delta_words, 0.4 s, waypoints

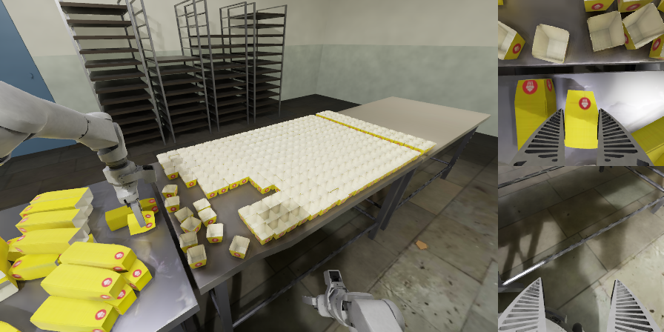R 263 855 379, 0 88 48, 100 1 -2, 119. L -418 569 539, 0 100 0, 52 0 -85, 60. Base. Camera 631, -1 54 84, 100 2 0

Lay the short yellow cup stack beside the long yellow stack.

R right 0 L left 2 down 6 near 4 open 15 B500500501
